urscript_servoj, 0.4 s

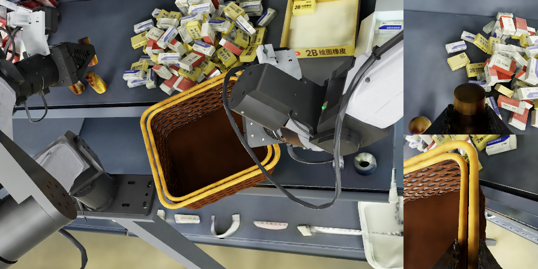R joints 81 83 30 10 21 57, 115 30 74, 46 62 -63, 40 -78 -48, 13. L joints 41 41 24 -33 43 27, 225 349 130, 79 -22 -57, -14 -97 18, 24. Camera -255 -194 699, 44 40 -81, 17 -92 -36
servoj([1.4221, 1.4436, 0.5290, 0.1765, 0.3627, 0.9918]) # right
rq_move(219) # right
servoj([0.7084, 0.7076, 0.4127, -0.5822, 0.7465, 0.4673]) # left
rq_move(189) # left

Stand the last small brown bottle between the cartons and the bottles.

rq_move(255) # right
servoj([1.0116, 0.8878, 0.3739, -0.2482, 1.0658, 0.6172]) # left
rq_move(255) # left
